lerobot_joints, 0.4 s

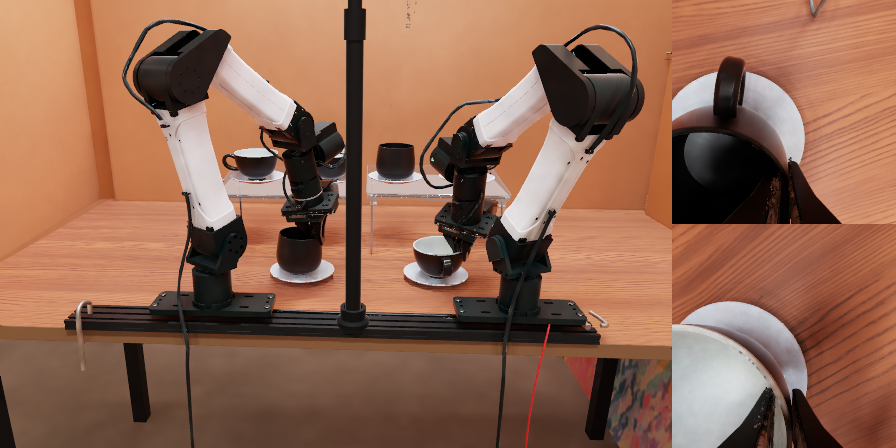R joints 24 63 29 -40 9 53, 195 -193 64, 31 -4 -95, -50 -86 -13, 8. L joints -37 76 42 -38 0 -24, 211 89 84, 24 -19 -95, -24 -96 13, 7. Camera -806 8 443, 95 5 -31, 5 -100 0
{"right_j1.pos": 24.4, "right_j2.pos": 63.3, "right_j3.pos": 28.7, "right_j4.pos": -40.1, "right_j5.pos": 9.1, "right_j6.pos": 53.4, "right_grip.pos": 9, "left_j1.pos": -37.4, "left_j2.pos": 75.7, "left_j3.pos": 41.5, "left_j4.pos": -38.0, "left_j5.pos": 0.1, "left_j6.pos": -24.3, "left_grip.pos": 7}

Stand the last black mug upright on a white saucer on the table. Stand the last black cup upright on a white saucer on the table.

{"right_j1.pos": 24.5, "right_j2.pos": 63.1, "right_j3.pos": 28.7, "right_j4.pos": -40.1, "right_j5.pos": 9.1, "right_j6.pos": 53.4, "right_grip.pos": 0, "left_j1.pos": -37.5, "left_j2.pos": 75.1, "left_j3.pos": 41.6, "left_j4.pos": -37.9, "left_j5.pos": 0.0, "left_j6.pos": -24.5, "left_grip.pos": 0}
